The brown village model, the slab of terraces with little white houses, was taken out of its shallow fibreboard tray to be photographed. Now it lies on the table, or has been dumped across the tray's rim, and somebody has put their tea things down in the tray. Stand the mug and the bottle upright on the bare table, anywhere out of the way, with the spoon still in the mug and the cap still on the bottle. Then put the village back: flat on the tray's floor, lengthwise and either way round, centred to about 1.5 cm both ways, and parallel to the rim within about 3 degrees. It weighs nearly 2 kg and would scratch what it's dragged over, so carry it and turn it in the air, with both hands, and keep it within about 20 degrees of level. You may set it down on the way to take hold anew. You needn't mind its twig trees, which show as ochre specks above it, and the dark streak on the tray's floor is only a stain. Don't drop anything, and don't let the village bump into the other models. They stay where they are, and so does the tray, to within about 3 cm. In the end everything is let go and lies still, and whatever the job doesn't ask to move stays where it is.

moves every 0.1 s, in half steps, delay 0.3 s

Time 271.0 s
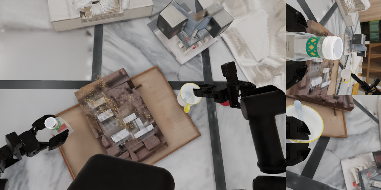C572 R578725328453580538583525549007e611664227 L434716286568541561567500426057e402663166

R532504524498510499494 L466500557500490500490
R532504524498510499494 L464500558500492500490
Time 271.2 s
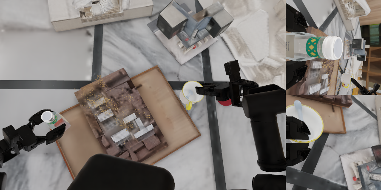C572 R581725330455580540585526546007e611664228 L430716292566541563569500428057e401666170

R534504525498510499494 L463500560500492500490
R534504525500510500494 L464500558500490500490
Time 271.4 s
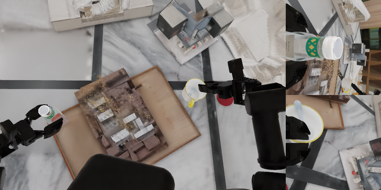C572 R585725333456580541587526543007e611664230 L427716297563541566572500430057e400667174

R533502527500508500494 L464498558501490498490
R534504525500508500494 L464500558501492498490
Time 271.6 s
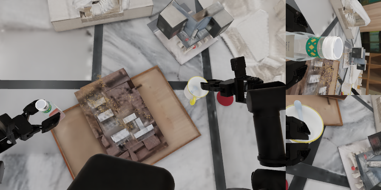C572 R588725335458580542588526540007e610663232 L423717303562541567574500433057e399669178

R534506525500510500494 L466502557500492500490
R531508523498510499494 L467502555502492501490
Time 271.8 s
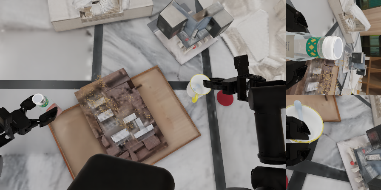C572 R591725338459580544589526537007e610663234 L419717309559541569576500435057e398671182

R522522517498508499494 L475516544502494501490
R519530514 L481528533500494500490
